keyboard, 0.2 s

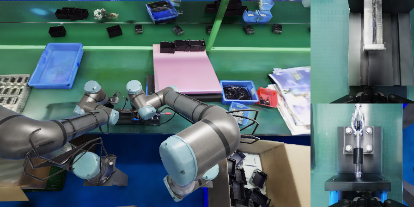R -103 954 452, 0 100 0, -1 0 -100, 0. L -289 1000 488, 13 99 0, -1 0 -100, 0. Camera 1039, 0 87 49, 100 0 0

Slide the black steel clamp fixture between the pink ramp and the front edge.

R> d21 r6 w2 L> d21 r7 w2
